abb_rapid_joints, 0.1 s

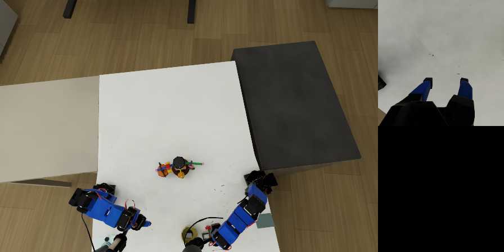R joints -29 30 -14 74 59, -166 -125 31, 1 0 -100, 99 12 1, 20. L joints 21 -15 17 85 -4, -85 148 93, -2 -3 -100, -58 -82 4, 45. Camera -25 -43 894, 33 -1 -94, -8 -100 -1
T_ROB_R: MoveAbsJ [-29.2,30.5,-13.6,74.5,58.5], vmax, fine, tool0;
T_ROB_R: g_MoveTo 20.1;
T_ROB_L: MoveAbsJ [21.0,-15.0,17.5,85.0,-4.4], vmax, fine, tool0;
T_ROB_L: g_MoveTo 44.7;

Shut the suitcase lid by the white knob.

T_ROB_R: MoveAbsJ [-28.4,25.9,-19.6,83.5,55.3], vmax, fine, tool0;
T_ROB_R: g_MoveTo 19.6;
T_ROB_L: g_MoveTo 45.6;
